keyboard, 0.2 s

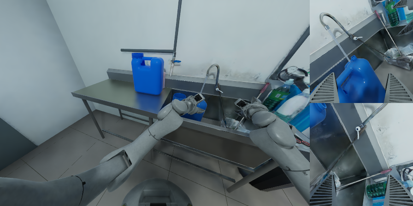R 630 339 500, 54 27 79, 46 -89 -1, 119. L 313 348 527, 68 34 66, 48 47 -74, 119. Base. Camera 806, 0 55 84, 100 -1 0

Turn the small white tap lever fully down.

B 7 -7 0.6
